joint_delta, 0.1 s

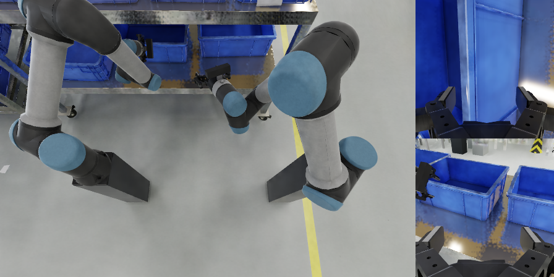R joints -133 -53 124 -225 -113 11, 399 10 -54, 85 34 -40, 38 -93 0, 85. L joints -207 -40 112 -205 -72 71, 698 360 -226, 71 -1 -71, -71 1 -71, 68. Camera -225 9 685, 38 0 -92, 0 -100 0

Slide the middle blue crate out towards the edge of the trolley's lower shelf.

L517546419533493513492
